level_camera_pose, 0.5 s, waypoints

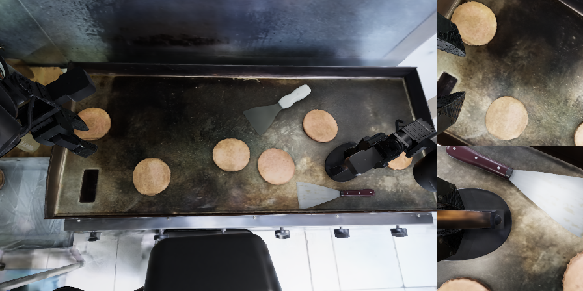R 457 775 201, 0 100 0, -47 0 88, 21. L -296 632 219, 15 98 9, 52 0 -85, 52. Camera 801, 5 95 31, 100 -5 0
R614694300500600500453500588021 L426658305515598509552500415052

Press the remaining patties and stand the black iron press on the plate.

R615695300500600500454500589052
